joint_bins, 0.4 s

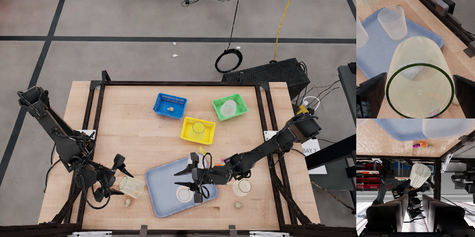R joints 28 101 58 22 23 9, -177 14 188, -5 95 -32, -100 -6 -1, 23. L joints -50 61 36 -18 -23 -8, -192 214 156, -26 -73 -63, -87 46 -17, 62. Camera -302 16 1030, 41 0 -91, 0 -100 1

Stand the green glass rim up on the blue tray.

128 138 122 170 137 121 90 128 131 109 186 108 130 67
